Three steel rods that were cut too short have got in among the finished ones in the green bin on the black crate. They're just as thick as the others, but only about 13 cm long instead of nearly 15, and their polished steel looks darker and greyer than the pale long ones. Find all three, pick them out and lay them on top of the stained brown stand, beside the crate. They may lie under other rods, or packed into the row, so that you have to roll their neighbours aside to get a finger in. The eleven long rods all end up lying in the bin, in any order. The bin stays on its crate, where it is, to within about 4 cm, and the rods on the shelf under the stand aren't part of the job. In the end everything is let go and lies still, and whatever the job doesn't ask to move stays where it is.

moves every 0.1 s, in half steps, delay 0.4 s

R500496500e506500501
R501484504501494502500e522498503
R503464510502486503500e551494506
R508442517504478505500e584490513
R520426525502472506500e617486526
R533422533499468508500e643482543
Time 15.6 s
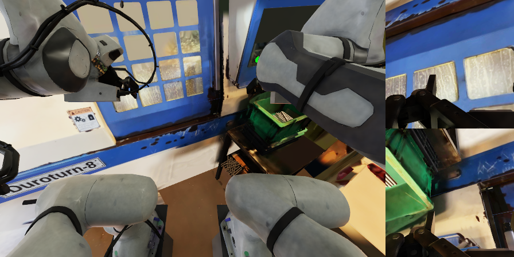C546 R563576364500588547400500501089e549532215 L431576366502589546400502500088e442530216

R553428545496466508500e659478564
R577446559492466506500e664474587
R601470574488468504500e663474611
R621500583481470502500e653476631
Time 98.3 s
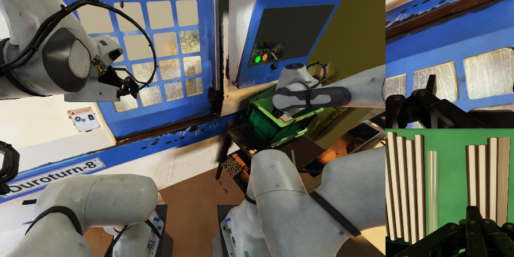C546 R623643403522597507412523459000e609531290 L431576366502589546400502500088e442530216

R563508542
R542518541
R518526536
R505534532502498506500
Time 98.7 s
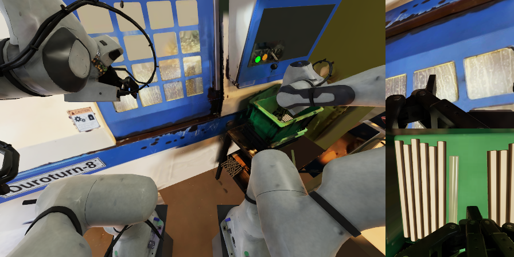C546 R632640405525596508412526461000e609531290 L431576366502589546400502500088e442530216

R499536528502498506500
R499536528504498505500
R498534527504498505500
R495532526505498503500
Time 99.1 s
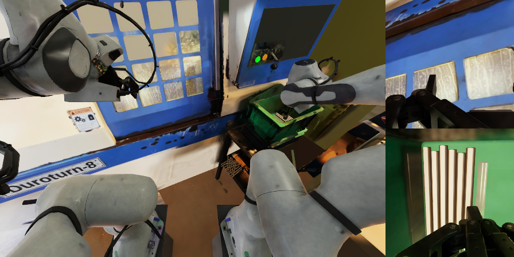C546 R637640407527596507412527461000e609532292 L431576366502589546400502500088e442530216

R487528523505498503500
R479524519505498503500
R472522517507498502500
R467520513507498502500
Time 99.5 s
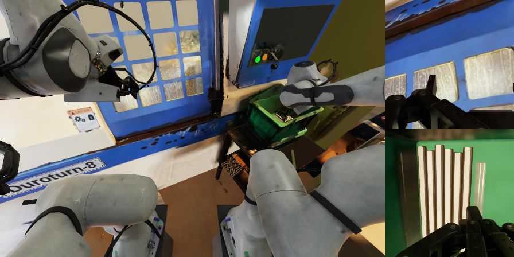C546 R637642406526596506412526461000e610533293 L431576366502589546400502500088e442530216

R474516515507500502500
R482512516508502501500
R491508517508502501500
R495508519508502501500
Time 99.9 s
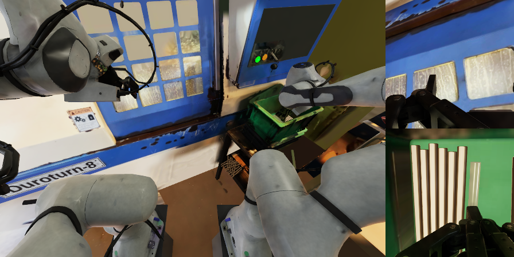C546 R634644406525597505412525459000e610533293 L431576366502589546400502500088e442530216

R495506519508502501500
R495504519508502501500
R495496519508502501500
R498488520508502501500
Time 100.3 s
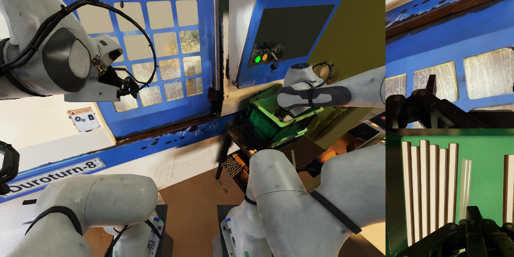C546 R633644406524597505412524459000e610533293 L431576366502589546400502500088e442530216

R497486512506504508522
R495488504504504515522
R495492497500504520522
R494496495498502524510
R493498501500500523500
R492502509496500531500
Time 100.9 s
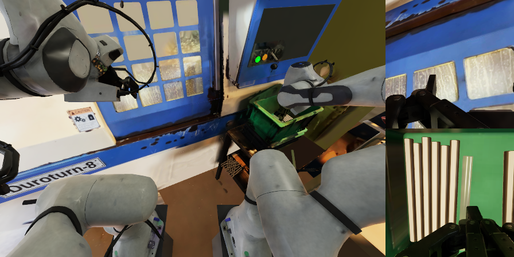C546 R632642405522597506411523460018e610533292 L431576366502589546400502500088e442530216

R490506516492500542500
R492508522495500536500
R493512531501500527500
R489518531504500518500
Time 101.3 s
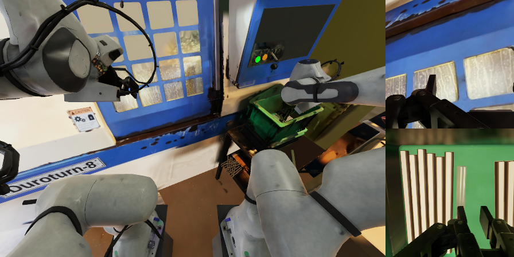C546 R632640402516599502410515460022e611533290 L431576366502589546400502500088e442530216

R485520529504500515500
R485516527504500512500
R490512526503500510500
R493510523505500509500
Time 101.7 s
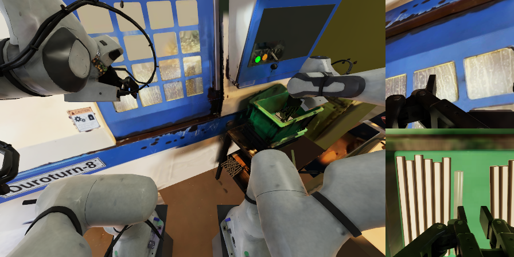C546 R633640402505600498409504460022e613536290 L431576366502589546400502500088e442530216

R493510523505500509500
R493510523505500509500
R493510523505500509500
R493510523505500509500
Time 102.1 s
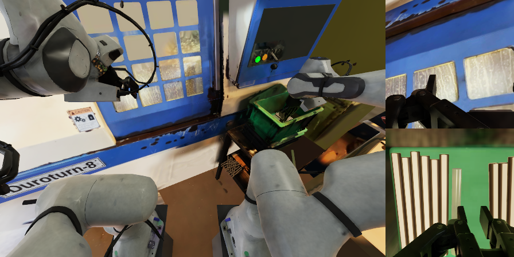C546 R632640402504600499409503460022e614538290 L431576366502589546400502500088e442530216

R492512522503500508500
R492514516501500507500
R493514511
R495510506
R498508504
R498508501
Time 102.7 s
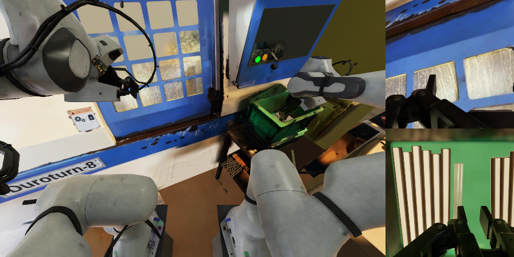C546 R632640404501600500408501460022e615539291 L431576366502589546400502500088e442530216

R498506501
R498506501
R498506501
R498506501
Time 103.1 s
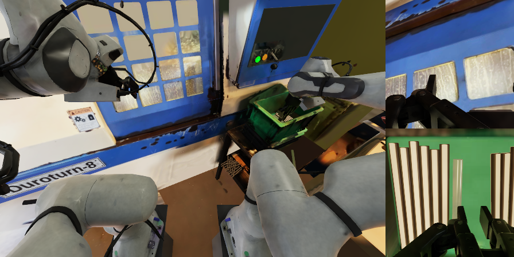C546 R631641405500600499408500460022e616541291 L431576366502589546400502500088e442530216

R498506501
R501504502
R503502500
R504502499
R506500501
R506500501
R506500501
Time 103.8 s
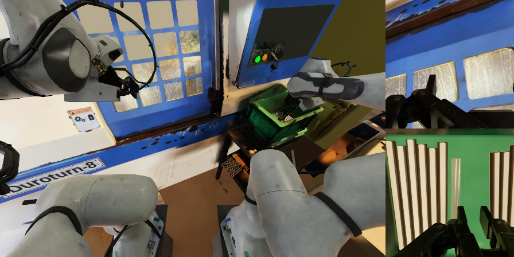C546 R630641405499600499409499460022e616541291 L431576366502589546400502500088e442530216

R511500507508500484478
R517500515512500470478
R514500522516502459478
R509500518517504454493
R519500511510504464500
R535498503503506475500
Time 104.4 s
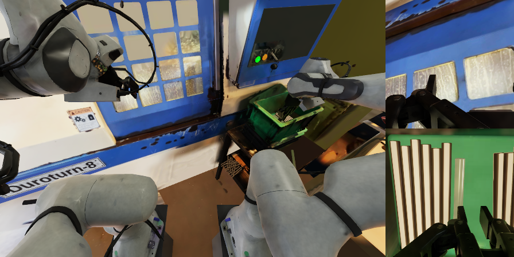C546 R633642407507600503409507458004e616541292 L431576366502589546400502500088e442530216

R538492493501506482500
R532488493502506486500
R523488490501506489500
R517488489501504489500
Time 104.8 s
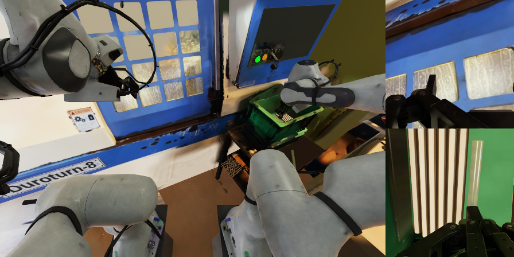C546 R633643411518598509411520459001e616541292 L431576366502589546400502500088e442530216

R515490491500504490500
R514492489500504490500
R514500489500504490500
R514506489500504490500
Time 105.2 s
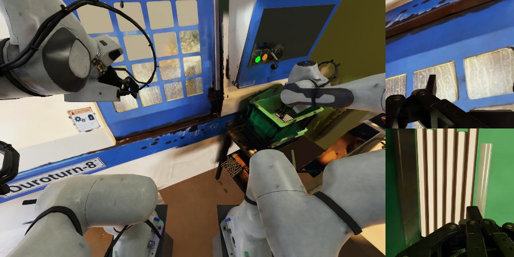C546 R636644412520598509411522459001e615541293 L431576366502589546400502500088e442530216

R514510492501504489500
R511512491501504492500
R511512491501506492500
R510514490501506492500
R509514488501506492500
R506516488501506492500
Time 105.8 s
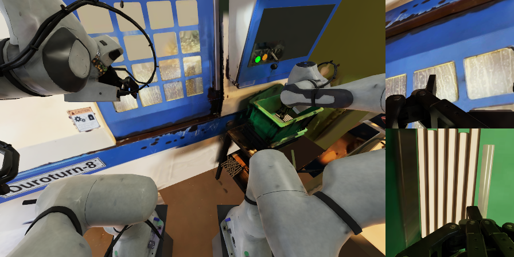C546 R636644412521597509412523459000e615541293 L431576366502589546400502500088e442530216

R501516484499506493500
R496516482499504493500
R491514479501504494500
R483516475501504494500
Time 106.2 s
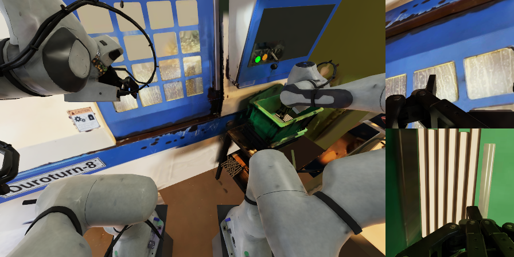C546 R636644412521597509412523459001e615541294 L431576366502589546400502500088e442530216

R479514473501504494500
R477514470499506493500
R477514467498506494500
R480512465498506494500
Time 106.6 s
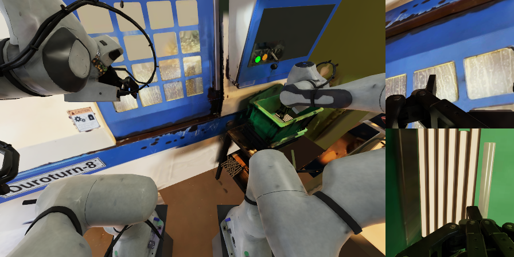C546 R636644412522597510412524459001e615541294 L431576366502589546400502500088e442530216

R488508469498504494500
R496500472499504493500
R503492475501506492500
R503488475501506492500
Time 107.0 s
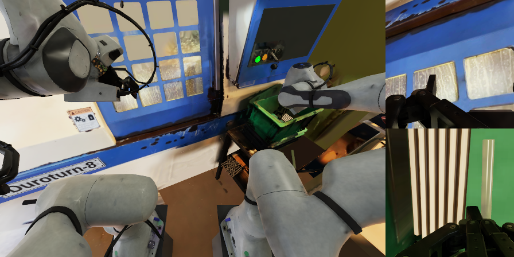C546 R632646411521597509412523459000e615540294 L431576366502589546400502500088e442530216

R503480475501506492500
R506470475499506493500
R504470469498506501524
R503470462496506508524
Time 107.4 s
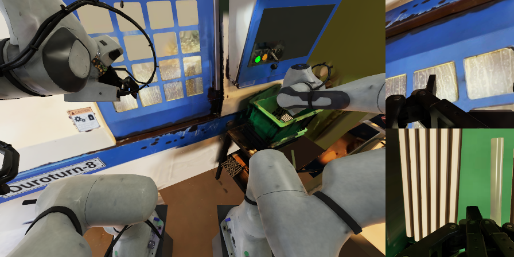C546 R632646411521597509412523459000e615540294 L431576366502589546400502500088e442530216

R501474456492504516523
R503478455489502519511
R502482463485502527500
R498488474484502535500
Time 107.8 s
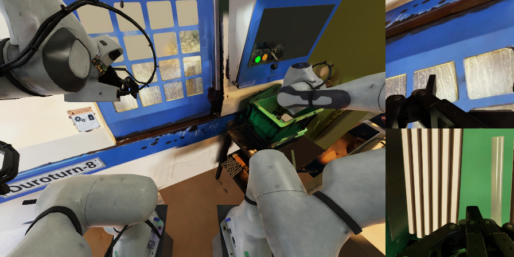C546 R632644411520598510411522460013e615539293 L431576366502589546400502500088e442530216

R496492485488502530500
R493496498493500521500
R488502504498500514500
R484502505499500508500
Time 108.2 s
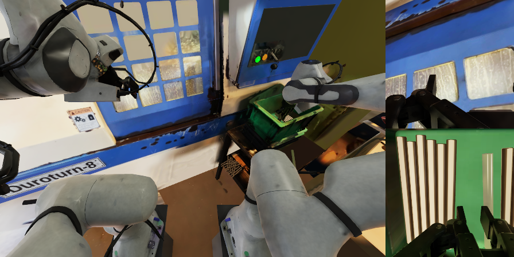C546 R633642405507600502409507460024e615540291 L431576366502589546400502500088e442530216

R486500501501500507500
R489496499
R492494499
R492494499
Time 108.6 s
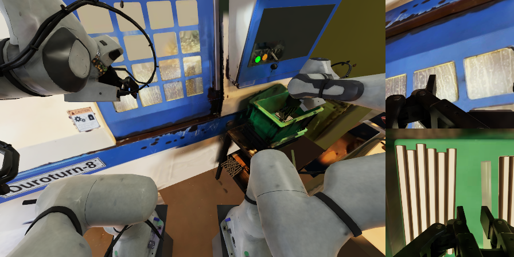C546 R633642405502600500409502460024e617542291 L431576366502589546400502500088e442530216

R493494498
R492496496
R492496496
R492496496
R492496496
R492496496
R495496497
R498496497
R500496497
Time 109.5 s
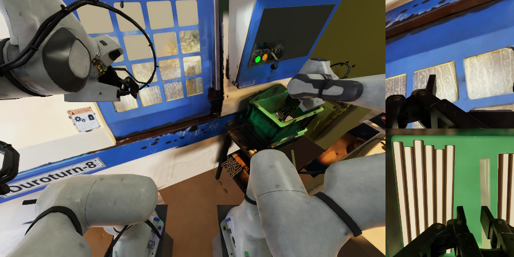C546 R632642405501600500409501459024e617542291 L431576366502589546400502500088e442530216

R502496496
R502496496
R502498496
R502498496
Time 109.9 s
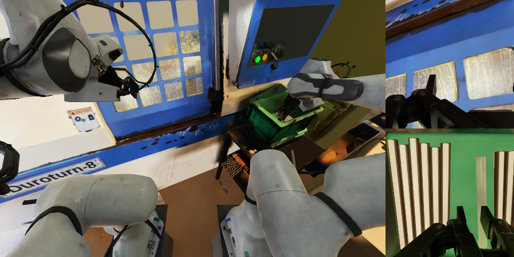C546 R631642406499600500409499460024e617542291 L431576366502589546400502500088e442530216

R502498496
R502498496
R502498496
R502498496
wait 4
R494498495499494498500
R488500491499488498500
R487500490499488498500
R487504487499488498500
R489508486499486498500
R493506488499490496500
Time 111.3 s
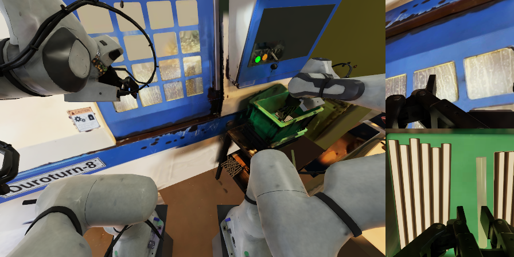C546 R631642405499600501409499458024e617542291 L431576366502589546400502500088e442530216

R497504492499494496500
R502502496
R503502498
R506502498
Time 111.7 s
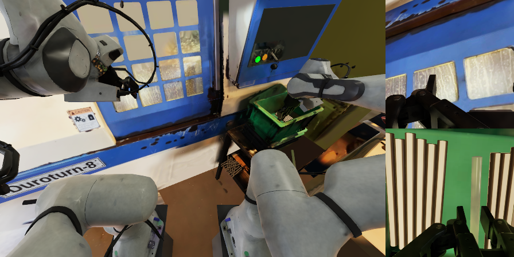C546 R629642404498600500412498452024e617542290 L431576366502589546400502500088e442530216

R506502498
R506502498
R506502498
R506502498
R506502498
R506500498
R506500498
R504500499
hold
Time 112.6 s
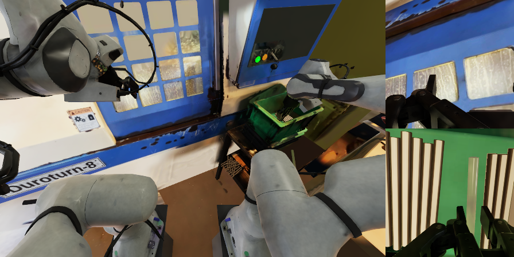C546 R628643404498600500413499451024e617542290 L431576366502589546400502500088e442530216

hold
hold
hold
hold
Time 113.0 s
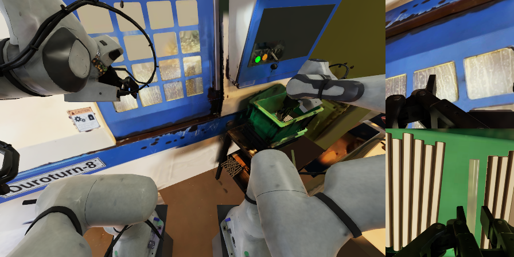C546 R629642403500600500413499450024e617541290 L431576366502589546400502500088e442530216

hold
R501506502
R501510502500500500500
R501518502
R500526503
R498528504
R497528505
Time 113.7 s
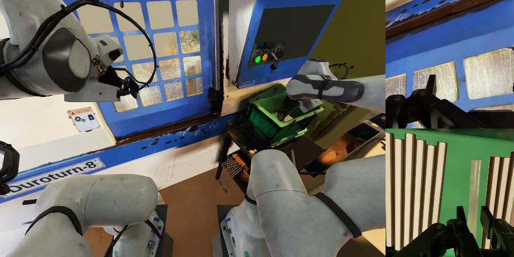C546 R629643404500600500413500450024e617541290 L431576366502589546400502500088e442530216

R496526508
R495526509
R491526512
R490526510
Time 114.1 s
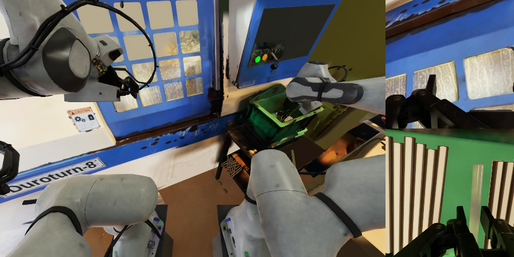C546 R630645403501600500414501450024e617542290 L431576366502589546400502500088e442530216

R489522511
R489522511
R489522511
R489522511
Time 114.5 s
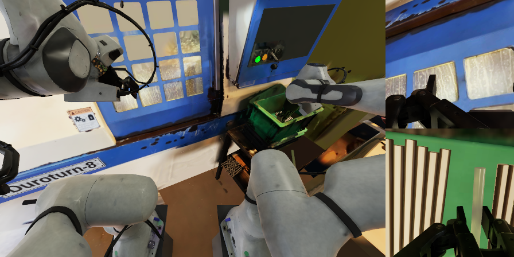C546 R631647402502600500414502450024e617542290 L431576366502589546400502500088e442530216

R489522511499502506476
R489522511499502506476
R489522511498502504477
R490522510498502504489
R490522510498502504489
R490522510498502504489
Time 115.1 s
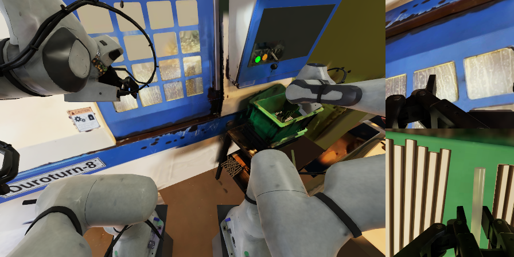C546 R630646403502600500414502450012e617542290 L431576366502589546400502500088e442530216

R490522510
R490522510
R490522510
R490522510
R490506510
R490492510
R492472506
R492454503
R496436498
R499422493
R500436490499504506490
R500454490
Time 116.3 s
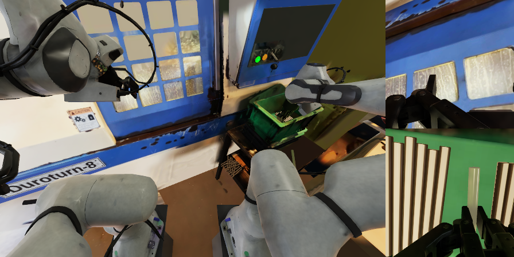C546 R630646403502600500414502449012e617541290 L431576366502589546400502500088e442530216

R497472490
R493482491497500505490
R489484493497500505490
R489484493497500505490
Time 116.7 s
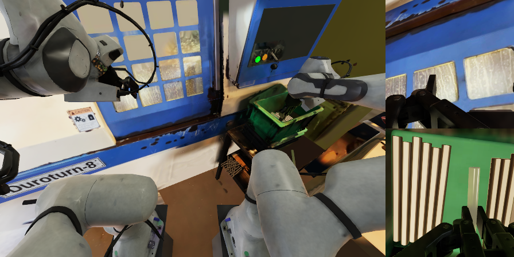C546 R631638403502600502413503450012e616540288 L431576366502589546400502500088e442530216

R489484493497500505490
R489484493497500505490
R489484493497500505490
R494484495
R499486496
R503490498
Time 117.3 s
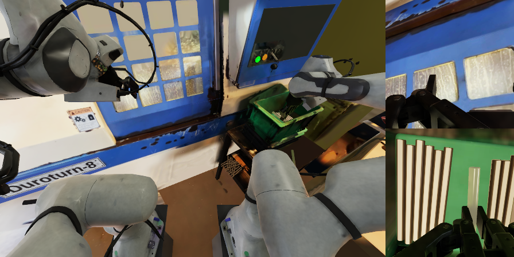C546 R630638403502600501413502451012e616539288 L431576366502589546400502500088e442530216

R504494499
R504496499
R504496499
R503496500
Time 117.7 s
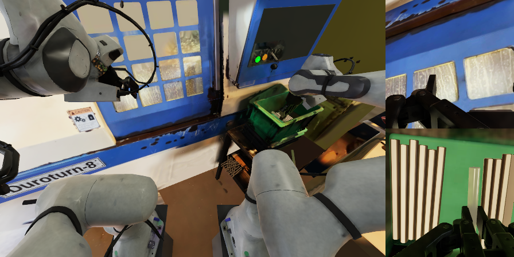C546 R629637402501600500413501451012e615539288 L431576366502589546400502500088e442530216

R503496500
R503496500
R503496500
R503496500
R503496500
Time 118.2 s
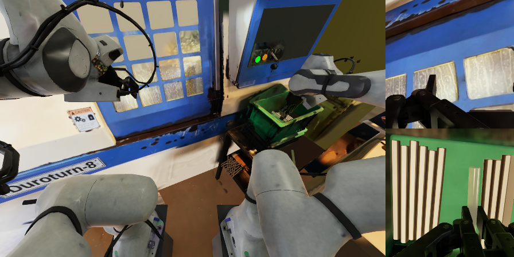C546 R629636402501600500413501451012e615538288 L431576366502589546400502500088e442530216

hold
hold
hold
hold
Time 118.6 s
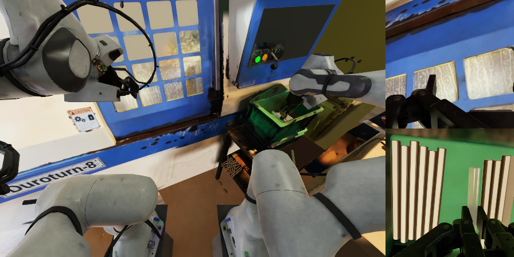C546 R630636402501600500413500451012e615538288 L431576366502589546400502500088e442530216

hold
R500466503
R500430503
R501386502
R506358501
R506346498
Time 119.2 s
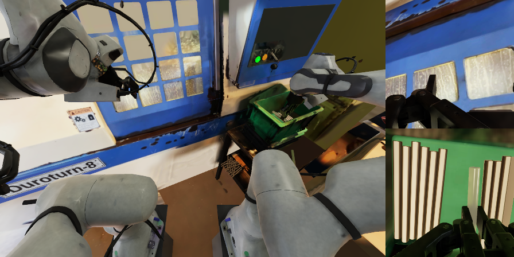C546 R630635402500600500413500451012e614538287 L431576366502589546400502500088e442530216

R507346499
R514368489
R525390480500504497490
R535430467499520498490
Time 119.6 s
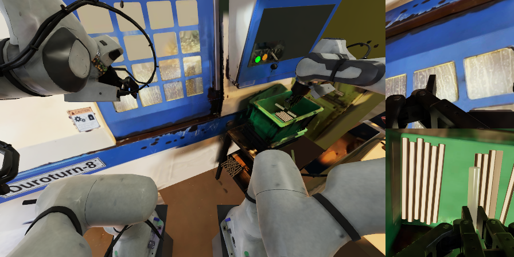C546 R629613403498600500413499450012e611533285 L431576366502589546400502500088e442530216

R545462457500536500490
R553488444500548500490
R555500437500554500490
R554504430500558497490
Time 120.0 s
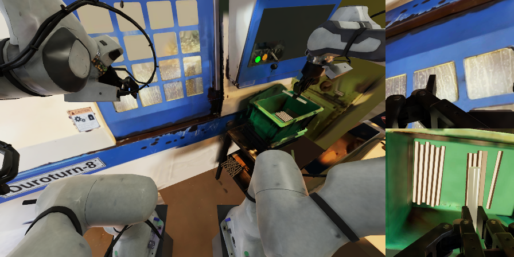C546 R630596401500600500413500451012e607528283 L431576366502589546400502500088e442530216

R553506425500560497490
R553508425500560497490
R554508430502560496490
R557510430501560494490
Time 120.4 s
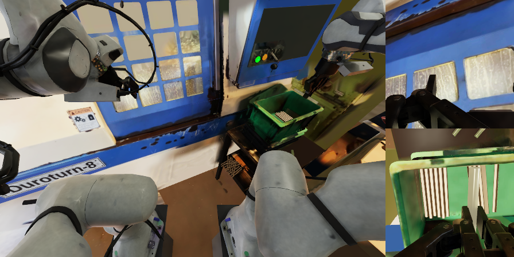C546 R638594392498600500404498472012e604525278 L431576366502589546400502500088e442530216

R557510430501560494490
R554520433501560494490
R552528437502560493490
R543554451502550493490
